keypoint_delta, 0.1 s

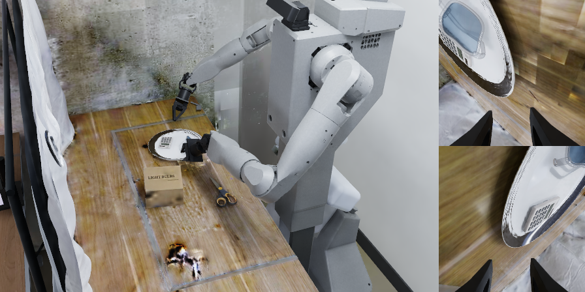R -214 1274 2105, -33 66 -68, 15 -67 -73, 34. L -155 1279 1794, -58 66 47, 16 66 -73, 34. Camera 1337, 0 56 83, 100 0 0

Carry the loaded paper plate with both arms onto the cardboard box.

R498506496500500500500499500 L497504504500497505501503498
